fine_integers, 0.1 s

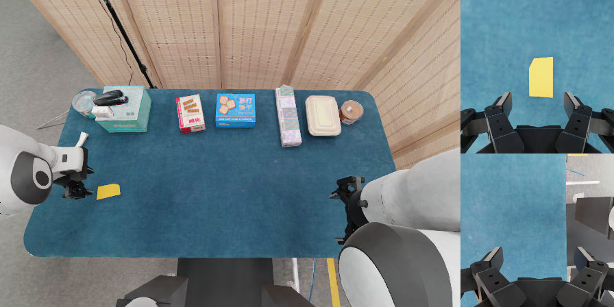R 331 -245 303, -2 0 -100, -100 -1 2, 85. L 404 477 119, 0 0 -100, -96 -29 0, 63. Camera 276 -4 770, 38 2 -92, 8 -100 1
33133,-24489,30264,22208,-22082,-264,8495,40426,47655,11857,-25250,18654,2,6320

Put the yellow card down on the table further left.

33129,-24489,30260,22207,-22082,-266,8495,39776,47114,12437,-25417,18451,60,6331
